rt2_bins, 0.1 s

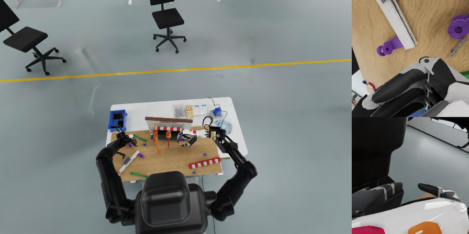R 332 -56 393, -70 68 -23, 63 73 25, 23, tips -25 121 188, -26 166 195, -32 130 140, -50 131 137, -69 135 136. L 442 280 92, -29 -49 -82, 84 29 -47, 31, tips 25 121 190, 26 172 195, 33 132 138, 50 134 137, 68 137 134. Camera 8 -25 1314, 49 -1 -87, -2 -100 0

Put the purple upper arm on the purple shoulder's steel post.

0 128 128 128 128 128 128 184 128 128 128 128 128 128 128 128 128 128 128 128 128 128 128 131 135 127 139 123 112 177 128 128 128 128 128 128 128 128 128 128 128 128 128 128 128
